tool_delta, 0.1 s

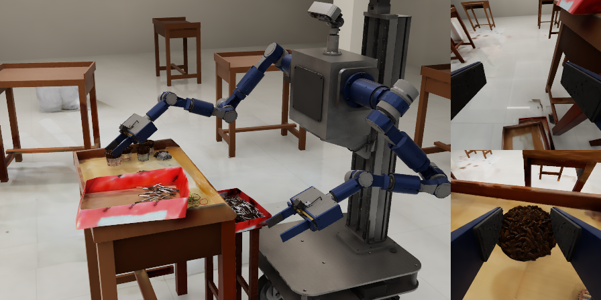R -424 678 1849, -69 53 -49, -55 4 83, 51. L 151 731 1340, -87 37 -33, -34 4 94, 86. Camera 759, 0 34 94, 100 0 0

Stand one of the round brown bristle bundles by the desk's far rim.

R514489530499501500459 L500500500500500500500
